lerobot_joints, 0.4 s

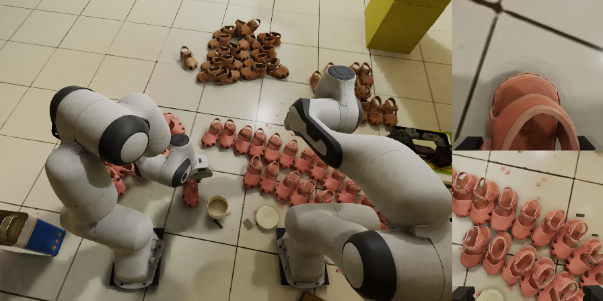R joints 1 -39 -1 -159 -1 120 44, 323 -312 322, -1 -1 -100, 3 -100 1, 78. L joints -16 12 -19 -167 -14 172 13, 246 132 50, -14 -3 -99, 19 -98 0, 62. Camera -182 -6 1109, 48 -1 -88, 0 -100 1
{"right_j1.pos": 0.5, "right_j2.pos": -39.3, "right_j3.pos": -0.6, "right_j4.pos": -159.4, "right_j5.pos": -1.1, "right_j6.pos": 119.7, "right_j7.pos": 44.0, "right_grip.pos": 100, "left_j1.pos": -16.4, "left_j2.pos": 12.0, "left_j3.pos": -18.8, "left_j4.pos": -166.6, "left_j5.pos": -13.9, "left_j6.pos": 172.1, "left_j7.pos": 13.1, "left_grip.pos": 79}

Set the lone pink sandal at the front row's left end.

{"right_j1.pos": 0.5, "right_j2.pos": -39.3, "right_j3.pos": -0.6, "right_j4.pos": -159.4, "right_j5.pos": -1.1, "right_j6.pos": 119.7, "right_j7.pos": 44.0, "right_grip.pos": 100, "left_j1.pos": -15.4, "left_j2.pos": 7.8, "left_j3.pos": -18.1, "left_j4.pos": -165.0, "left_j5.pos": -13.3, "left_j6.pos": 166.3, "left_j7.pos": 14.2, "left_grip.pos": 73}
